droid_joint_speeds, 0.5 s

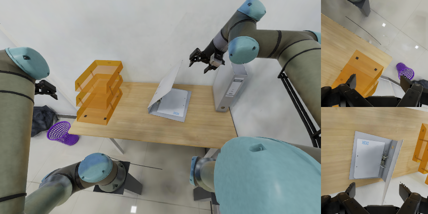R joints 81 -104 103 -106 -67 0, 487 -140 386, 31 36 -88, 1 92 39, 88. L joints 114 -126 110 -90 -89 -5, 212 554 393, 22 14 -97, -50 86 1, 88. Camera -102 -11 771, 63 9 -77, 9 -100 -5

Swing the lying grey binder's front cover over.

[0.10, 0.50, -0.18, -0.03, 0.36, 0.29, 0.00, 0.00, 0.00, 0.00, 0.00, 0.00, 0.00, 0.00]
